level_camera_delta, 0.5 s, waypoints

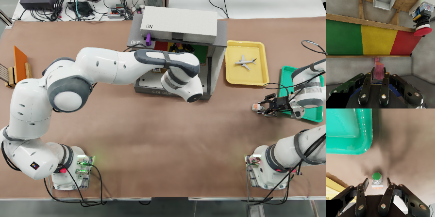R 563 1021 377, -55 83 12, -22 0 -98, 60. L 67 757 642, -14 19 97, -99 0 -15, 28. Camera 1042, -1 94 35, 100 1 0

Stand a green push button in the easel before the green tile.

R502500500500500500457 L500503500499500500472
